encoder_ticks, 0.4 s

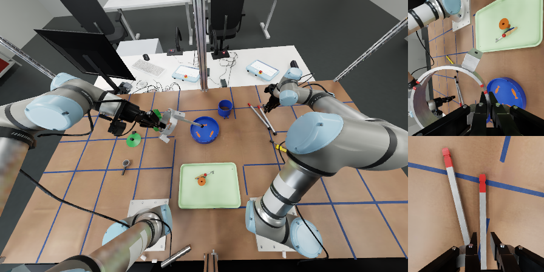R joints 71 -52 80 -117 -89 -32, 703 -476 64, -3 1 -100, 23 -97 -1, 22. L joints -73 -85 -98 -110 51 -150, 442 189 362, -10 -70 -71, 4 71 -70, 6. Camera 182 -19 813, 41 4 -91, -2 -100 -5
2857,1451,2963,713,1035,1683,22,1217,1080,937,796,2623,337,6

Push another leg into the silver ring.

2860,1479,2981,665,1029,1679,22,1217,1080,937,796,2623,337,0
